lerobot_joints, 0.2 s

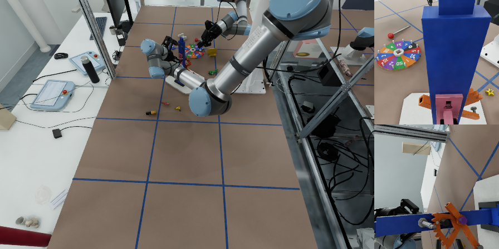R joints 3 -79 110 -17 46 112, 341 -87 237, 72 60 -34, -25 -23 -94, 21. L joints -49 -136 -69 -138 -164 44, 480 63 216, -46 -56 -69, -78 63 1, 11. Camera 383 1114 1006, 2 -57 -82, -100 -4 0
{"right_j1.pos": 2.7, "right_j2.pos": -78.9, "right_j3.pos": 110.5, "right_j4.pos": -17.3, "right_j5.pos": 45.6, "right_j6.pos": 111.9, "right_grip.pos": 24, "left_j1.pos": -49.1, "left_j2.pos": -136.4, "left_j3.pos": -69.0, "left_j4.pos": -137.7, "left_j5.pos": -164.4, "left_j6.pos": 44.1, "left_grip.pos": 12}

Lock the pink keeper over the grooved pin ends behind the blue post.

{"right_j1.pos": 6.0, "right_j2.pos": -79.3, "right_j3.pos": 117.8, "right_j4.pos": -32.2, "right_j5.pos": 53.1, "right_j6.pos": 79.4, "right_grip.pos": 24, "left_j1.pos": -49.1, "left_j2.pos": -136.4, "left_j3.pos": -69.0, "left_j4.pos": -137.7, "left_j5.pos": -164.4, "left_j6.pos": 44.1, "left_grip.pos": 0}
